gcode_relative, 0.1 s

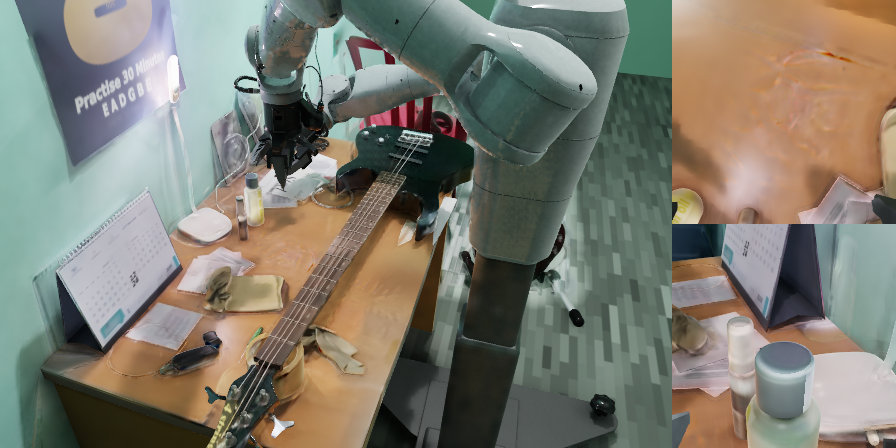R 518 -175 123, 38 86 -35, 92 -40 0, 79. L 423 -55 192, -1 1 -100, -22 98 1, 78. Camera 6 866 775, 26 -78 -57, -95 -32 0

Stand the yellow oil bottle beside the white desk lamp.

M2
